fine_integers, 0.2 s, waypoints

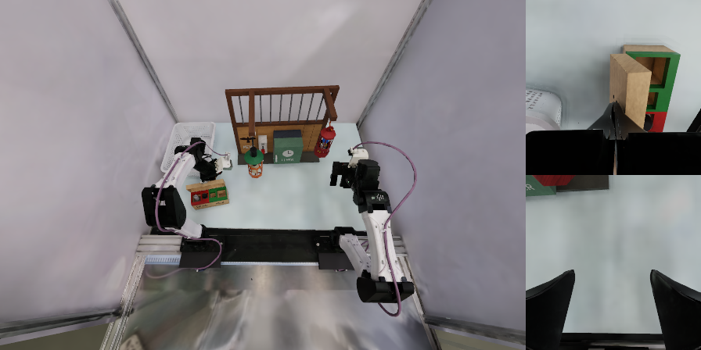R 237 -305 239, 82 0 -57, 0 -100 0, 81. L 280 266 130, 11 -39 -92, -97 -23 -1, 0. Camera -180 7 961, 50 2 -86, 1 -100 -2
23696,-30547,23857,27822,-51,14577,8143,27994,26645,12957,22430,-17706,4812,0

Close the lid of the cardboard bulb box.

23696,-30547,23857,27827,-33,14581,8236,25381,29047,13335,22307,-17802,4864,0
